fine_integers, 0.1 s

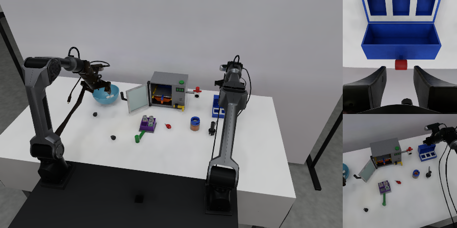R 606 -327 133, 47 1 -88, -2 100 0, 37. L 461 307 155, 46 -3 -89, -1 100 -4, 86. Camera -498 -229 888, 75 13 -65, 18 -98 0
60626,-32657,13283,-338,26509,53,3747,46091,30726,15454,-330,26599,-494,8574

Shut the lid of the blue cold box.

61175,-32503,12411,-364,26489,146,3832,46068,30735,15465,-335,26608,-490,8636
